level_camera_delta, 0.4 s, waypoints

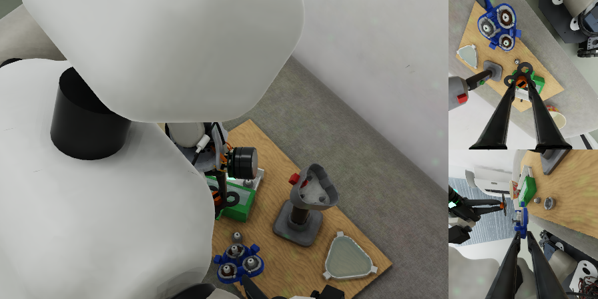R 34 722 261, -40 33 86, 20 94 -27, 7. L -15 690 389, 18 98 -12, -97 20 15, 17. Camera 819, 0 83 56, 100 0 0

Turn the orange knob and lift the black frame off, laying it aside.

R500500500500500500493 L451530572509449518483
